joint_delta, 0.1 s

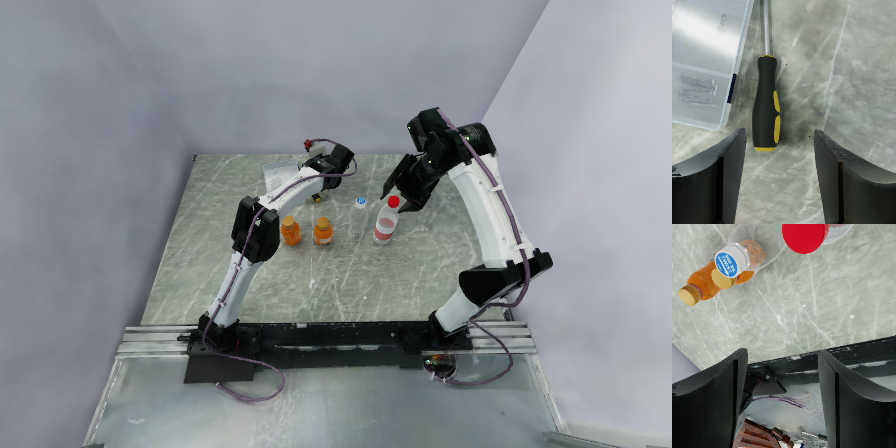R joints 20 96 118 -92 -4 55, 281 -159 300, 31 17 -94, -52 -80 -32, 49. L joints -38 139 127 -46 -42 -51, 513 40 107, 72 30 -62, 42 -90 6, 48. Camera -124 8 855, 52 -3 -85, -2 -100 2

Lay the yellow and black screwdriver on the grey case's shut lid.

R500500500500500500501 L512549545451496484499
